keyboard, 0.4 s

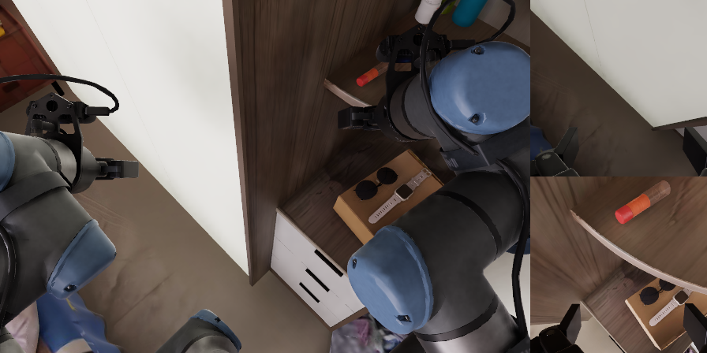R 195 496 366, 2 86 52, 100 -3 1, 87. L -275 581 320, 2 88 48, 100 -1 -1, 88. Camera 996, 1 88 47, 100 -2 0

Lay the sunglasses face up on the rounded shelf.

R> d2 f111 s21 i3 e22 j1 x8
